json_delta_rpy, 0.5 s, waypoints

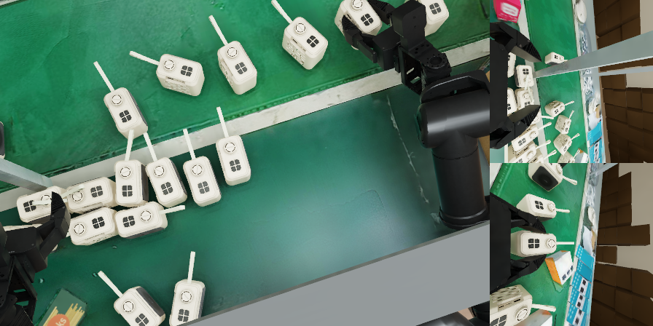R 584 -338 93, 85 15 -50, 17 -99 0, 52. L 472 347 227, 78 -18 -60, -24 -97 -3, 94. Camera 244 53 1150, 14 -6 -99, -40 -92 0

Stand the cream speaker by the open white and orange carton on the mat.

{"right": {"position": {"x": -168.1, "y": 53.6, "z": 0.1}, "rotation": {"roll": -0.2, "pitch": 0.0, "yaw": -4.6}, "grip": 0.12}}
